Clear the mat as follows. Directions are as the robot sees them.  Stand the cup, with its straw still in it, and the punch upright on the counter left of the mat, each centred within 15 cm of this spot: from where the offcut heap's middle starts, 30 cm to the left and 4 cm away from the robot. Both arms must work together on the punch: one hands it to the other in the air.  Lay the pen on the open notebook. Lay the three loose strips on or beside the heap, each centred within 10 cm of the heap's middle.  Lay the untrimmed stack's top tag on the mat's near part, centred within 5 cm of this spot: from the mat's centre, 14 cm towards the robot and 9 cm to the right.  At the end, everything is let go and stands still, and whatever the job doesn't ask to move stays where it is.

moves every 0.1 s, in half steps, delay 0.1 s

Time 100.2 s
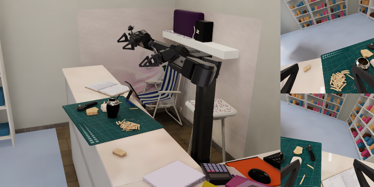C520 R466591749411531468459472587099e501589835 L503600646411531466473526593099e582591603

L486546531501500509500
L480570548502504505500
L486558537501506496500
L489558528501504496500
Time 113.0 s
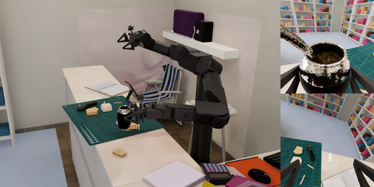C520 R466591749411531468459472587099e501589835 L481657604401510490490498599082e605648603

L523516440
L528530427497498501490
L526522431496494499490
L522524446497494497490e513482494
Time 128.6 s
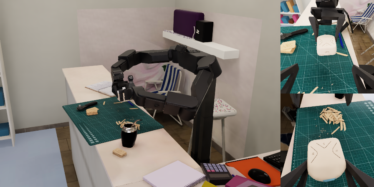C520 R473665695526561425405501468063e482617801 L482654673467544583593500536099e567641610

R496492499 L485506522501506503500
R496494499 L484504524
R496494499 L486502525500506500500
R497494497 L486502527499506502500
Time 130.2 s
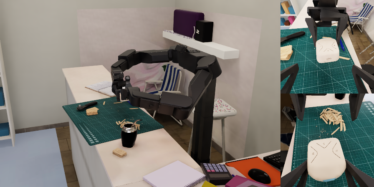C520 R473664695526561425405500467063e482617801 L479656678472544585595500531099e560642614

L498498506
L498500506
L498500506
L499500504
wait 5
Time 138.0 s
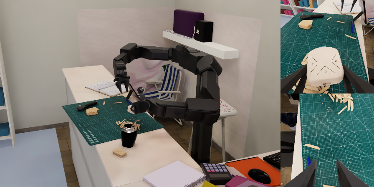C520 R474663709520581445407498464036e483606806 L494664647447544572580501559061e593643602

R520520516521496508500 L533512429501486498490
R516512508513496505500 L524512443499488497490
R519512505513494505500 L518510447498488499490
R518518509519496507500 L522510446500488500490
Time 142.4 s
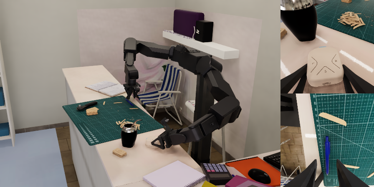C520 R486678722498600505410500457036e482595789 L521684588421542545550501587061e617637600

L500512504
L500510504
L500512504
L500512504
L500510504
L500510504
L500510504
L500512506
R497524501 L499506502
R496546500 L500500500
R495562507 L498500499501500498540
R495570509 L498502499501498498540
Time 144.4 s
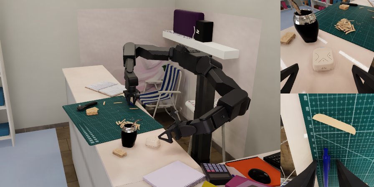C520 R485690722497600505410500456036e480603787 L532670584421542544549500587099e626626600

R496506505 L517470506
R497506503 L518468504
R497506503 L519474501
R497506503 L516482502e510466502
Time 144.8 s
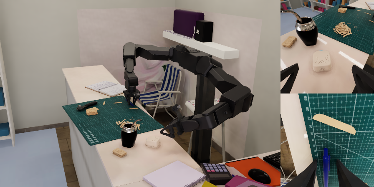C520 R485690722497600505410500456036e480603787 L534664585421541545549500587099e629621600

R497506503 L516486504
R497506503 L511478500
R497506503 L511474500
R497506503 L509474499
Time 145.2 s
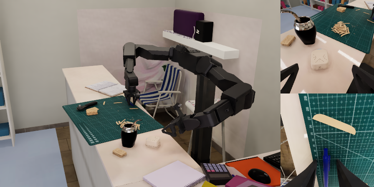C520 R485690722497600505410500456036e480603787 L535663586422543545549499587099e630618600

R497506501 L511478500
R499506502 L509486499
R499506502 L506492500
R499506502 L504494500
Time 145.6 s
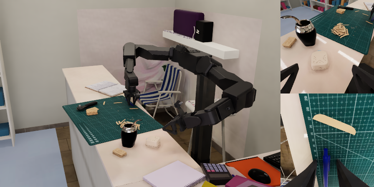C520 R485690722497600505410500455036e480603787 L536660586421542545550500587099e631616600

R499506502 L507494498
R499506504 L505494498
R497504501 L505494498
R499504502 L505494498
R497504501 L505494498
R497504501 L505494498
R497504501 L505494498
R497504501 L505494498
R497504501 L505494498
R497504501 L505494498
R497504501 L505494498
R497504501 L505494498
R497504501 L503492497
R497504501 L503494497
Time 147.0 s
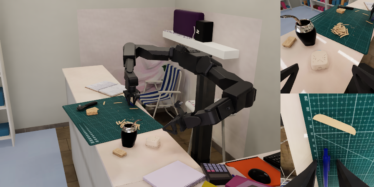C520 R485690722497600505411500455036e480603787 L536660586421543545549500587099e631616600

R497504501
R497504501
R499504502
R500502500
R500498500
R500498500500502500495
R500500500500502500495
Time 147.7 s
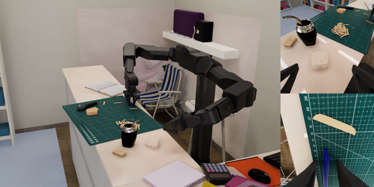C520 R485690722497600505410500456036e480603787 L537660586421543544549500587099e631615600

R502500501501500498490
R502500501501500498490
R499500502500502500490
R497498501500502500490
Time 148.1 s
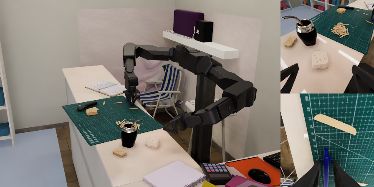C520 R485690722498600505410500456022e480603787 L537660586421543544549500587099e631615600

R500498500500500500490
R500498500500500500492
R500498500500500500494
R500498500500500500495
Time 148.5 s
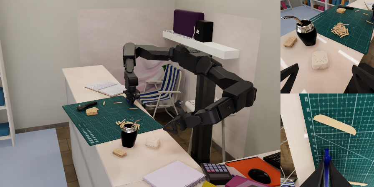C520 R485690722498600505410500456009e480603787 L537660586421543544549500587099e631615600

R500498500500500500495
R500498500500500500495
R500498500500500500495
R500474500500500500505
R500448500
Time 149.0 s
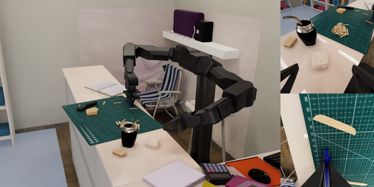C520 R485690722498600505410500456007e480603787 L537660586421543544549500587099e631615600

R496430499
R491416496496500505500
R495442496496498505500
R503474499e506472502
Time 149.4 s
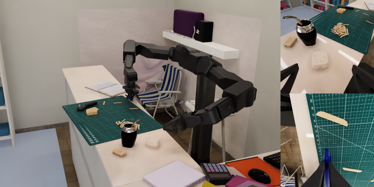C520 R485681722499600506409502458007e481598789 L537660586421543544549500587099e631615600

R506488500e504482500
R504486501
R503486499
R504486500
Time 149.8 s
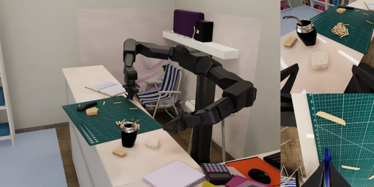C520 R484679722499600505409501458007e482596789 L537660586421543544549500587099e631615600

R503486499
R504486500
R503486499
R505486498
R503486497
R503486499
R503486499
R475478499
R446468501
R415462500498504506500
R435466497498506506500
R441470503499512504500
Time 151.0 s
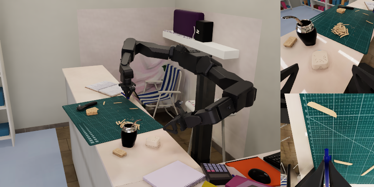C520 R478677723500600506411503455007e482595789 L537660586421543544549500587099e631615600

R436470512497514503500
R416464518498518506500
R441468514499514504500e507474503
R444472524498516506500e507476511
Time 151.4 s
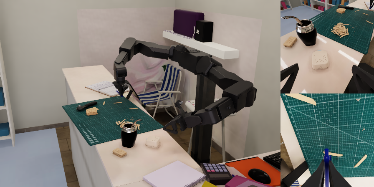C520 R468675725501600505408503461007e482594790 L537660586421543544549500587099e631615600

R443474538500516504500
R432474549499522504500
R448476536499518504500
R459476540499516504500
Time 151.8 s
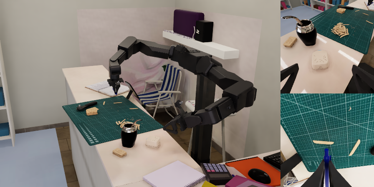C520 R458673731501600505404502471007e483593792 L537660586421543544549500587099e631615600

R463480552499516504500
R457480569499520504500
R466482551501516503500
R476484547499514502500
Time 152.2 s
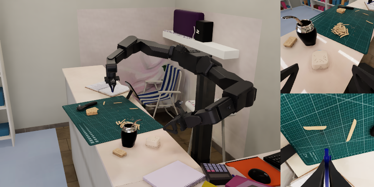C520 R451672742501600505401502484007e484593800 L537660586421543544549500587099e631615600

R478486554499516504500
R476486570499520504500
R482486553499514502500
R493490547499512502500
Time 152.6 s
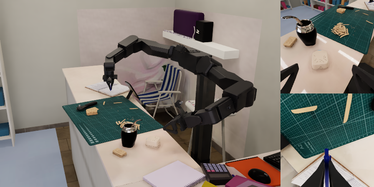C520 R447672753502600505400502496007e486593807 L537660586421543544549500587099e631615600

R497492554499514504500
R498494572499518504500
R501492554499512502500
R510498540499508502500e519510546
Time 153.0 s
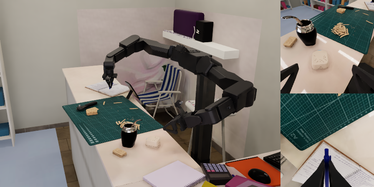C520 R445674765502600505400501508007e489594816 L537660586421543544549500587099e631615600

R517504541499512502500e523512552
R525512552496514500500
R524522550501510498500
R522532527
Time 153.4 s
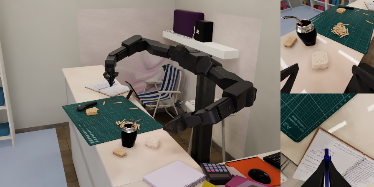C520 R446673773499600504401498517007e493595824 L537660586421543544549500587099e631615600

R517536511501498498500
R520538510
R515532512
R513524511
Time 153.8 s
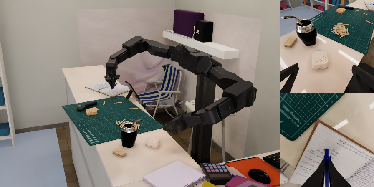C520 R448679778500600504402499520007e494598827 L537660586421543544549500587099e631615600

R510520512e505520515
R511518511501500498500e505522515
R511516504
R506504502
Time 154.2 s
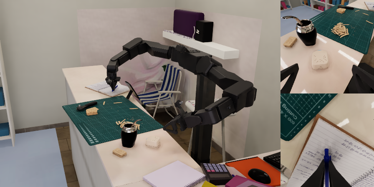C520 R449685780501600505402500520007e494601829 L537660586421543544549500587099e631615600

R505506498
R505512498
R506512500
R504506500
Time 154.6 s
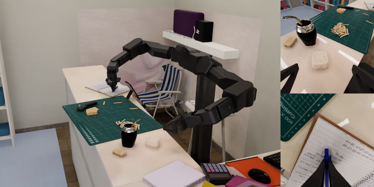C520 R449686781501600505402500520007e494602829 L537660586421543544549500587099e631615600

hold
hold
R503500497
R503500497
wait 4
R503500497
hold
hold
hold
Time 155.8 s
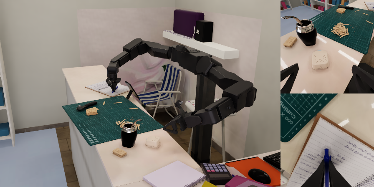C520 R450687781501600505402500520007e494602829 L537660586421543544549500587099e631615600

hold
hold
R500500500500500500521
R500500500500500500521
R500500500500502500513
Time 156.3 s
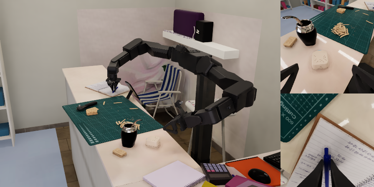C520 R450687780501600505402500519014e494602829 L537660586421543544549500587099e631615600

hold
hold
hold
hold
R497462484496498500512
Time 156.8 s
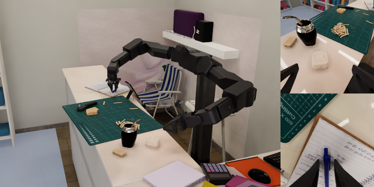C520 R450687780501600505402500520027e494602829 L537660586421543544549500587099e631615600

R496426466492496499512
R485422443486492503507
R471428429481490510500
R479450432483490506500
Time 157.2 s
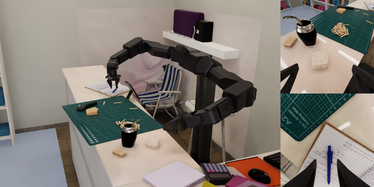C520 R450679775503600499402503518038e494600829 L537660586421543544549500587099e631615600

R477464429485492505500
R469466429485494505500
R471470429485494505500
R474484428483494504500
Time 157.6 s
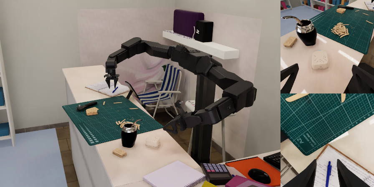C520 R449674763502599490401503511038e492599824 L537660586421543544549500587099e631615600

R476494429484494503500
R476502433486494503500
R481514433487492501500
R478518438489494502500
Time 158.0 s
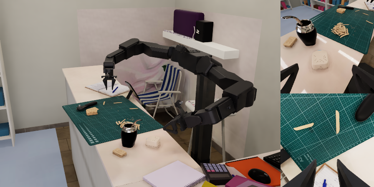C520 R445672748501597477400502504038e488600816 L537660586421543544549500587099e631615600

R477516442489496502500
R484508464493498502500
R482508474495500502500
R483508472495498502500
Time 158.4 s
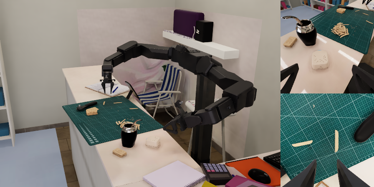C520 R443675736502595469400501499038e484603808 L537660586421543544549500587099e631615600

R486512469496498500500
R490510470496498500500
R488506481497498503500
R486504486
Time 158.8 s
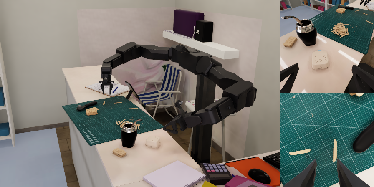C520 R442677731502594465400501497038e483605804 L537660586421543544549500587099e631615600

R489504485497500501500
R489504483496500500500
R490504486
R490504488499500502500
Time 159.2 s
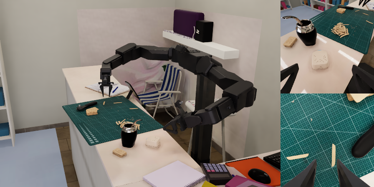C520 R442678728502593463400501496038e482606803 L537660586421543544549500587099e631615600

R491502490
R491500495
R492500499
R492500499
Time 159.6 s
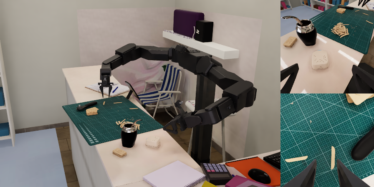C520 R441678727502593462400500496038e482607801 L537660586421543544549500587099e631615600

R492500499
R492500499
R496500499
hold
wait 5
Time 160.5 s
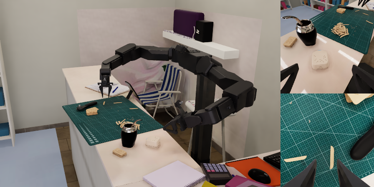C520 R441678727502593463400500496038e482607801 L537660586421543544549500587099e631615600

hold
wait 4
R493518502500504500500
R490532505500508500500
R493536506501508498500
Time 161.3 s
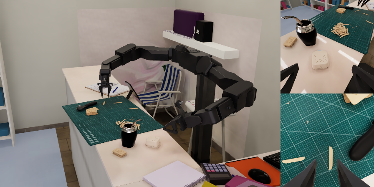C520 R440680727500593462400499497038e482607801 L537660586421543544549500587099e631615600

R496528505
R492520503
R492518503
R496520505
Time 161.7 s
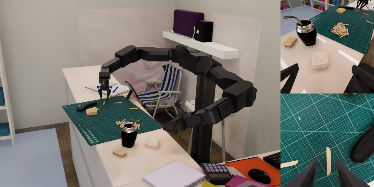C520 R438685727500593462400500500038e481611800 L537660586421543544549500587099e631615600

R496518505
R497514503
R497514501
R497514503
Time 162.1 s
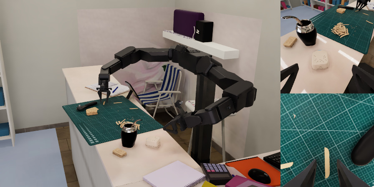C520 R437688728500592462400500500038e481612799 L537660586421543544549500587099e631615600

R499510504
R500506504
hold
hold
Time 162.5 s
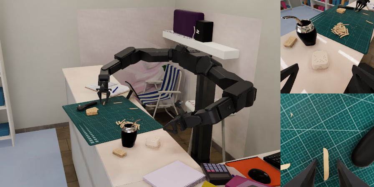C520 R437689728500592462400500500038e481613798 L537660586421543544549500587099e631615600

R500502500
hold
R500502500500502500495
R500502500500502500495
R503502499500500500490
R504502500501500498490
R504502500501500498490
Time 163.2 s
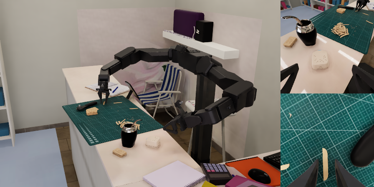C520 R437689728499592462400499501028e481613798 L537660586421543544549500587099e631615600

R504502500500500500490
R504502500500500500490
R504502500501498498491
R504502501501498498493
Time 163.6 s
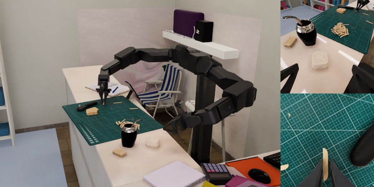C520 R436689728499592462400499502012e481613798 L537660586421543544549500587099e631615600

R504502500500500500495
R502502501500500500495
R504502501501500498495
R503502503501500498495
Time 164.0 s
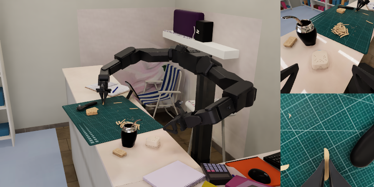C520 R436689728499592462400499501007e481613798 L537660586421543544549500587099e631615600

R504478501500498500505
R504454501
R501432498
R500416494
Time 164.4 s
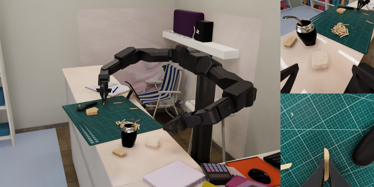C520 R437689728500593464400501502007e481613798 L537660586421543544549500587099e631615600

R494434498
R497466501
R504486501
R504488501
